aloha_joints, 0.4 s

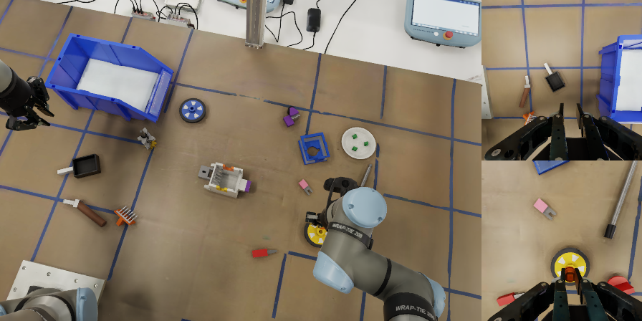R joints 76 -91 134 -133 -90 -15, 402 -328 86, 1 0 -100, 3 -100 0, 18. L joints -69 -87 -105 -78 90 -68, 480 419 270, 1 0 -100, 100 -1 1, 23. Camera 256 -122 972, 30 7 -95, 22 -98 0
[-1.201, -1.515, -1.827, -1.355, 1.577, -1.188, 0.26, 1.335, -1.595, 2.333, -2.330, -1.566, -0.261, 0.20]

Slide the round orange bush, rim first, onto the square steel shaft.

[-1.201, -1.515, -1.827, -1.355, 1.577, -1.188, 0.26, 1.552, -1.370, 1.961, -2.169, -1.565, -0.098, 0.00]
